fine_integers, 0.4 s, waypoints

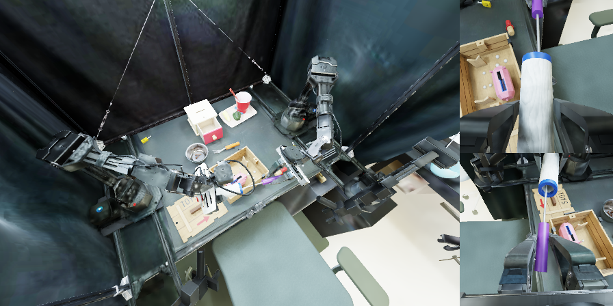R -295 -29 256, 8 82 -57, 99 -11 -1, 18. L -250 139 260, -15 -56 -81, -97 25 0, 39. Camera -434 216 837, 45 -26 -85, -50 -87 0
-29498,-2860,25643,-17411,-15504,-9030,1825,-25005,13875,26021,15941,-20593,5053,3934

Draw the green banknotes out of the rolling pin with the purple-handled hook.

-29200,-2186,25538,-17392,-15583,-8990,56,-25273,14089,26011,15902,-20609,5008,0
